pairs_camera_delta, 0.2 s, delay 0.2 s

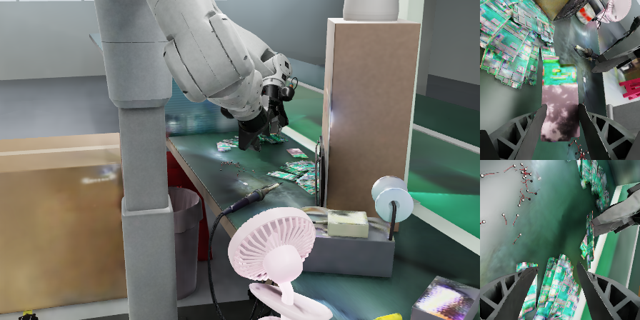R 59 -48 1293, 27 45 85, 42 -85 31, 47. L 81 -69 1400, -8 80 -60, -67 -49 -55, 38. Camera 450, 0 -95 -31

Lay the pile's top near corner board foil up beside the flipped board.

R: position x=+9 y=+12 z=+2 rotation rx=-7.9 ry=+0.8 rz=+5.4 grip=-1 | L: position x=+5 y=+8 z=+21 rotation rx=+6.9 ry=+7.6 rz=-5.9 grip=-11
